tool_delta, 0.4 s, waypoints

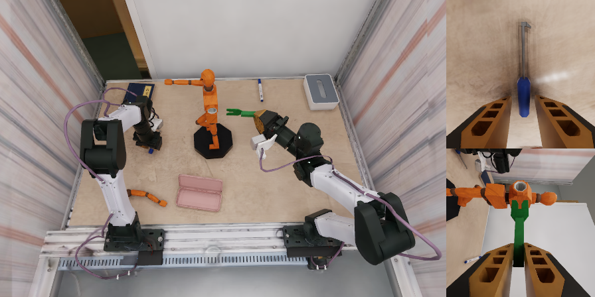R 108 661 495, -72 -3 69, 1 -100 -4, 14. L -298 923 536, 0 100 1, 97 0 -23, 34. Camera 939, 0 87 50, 100 0 0

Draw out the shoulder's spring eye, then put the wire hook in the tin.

R500500500500500500486 L496504488498498500466
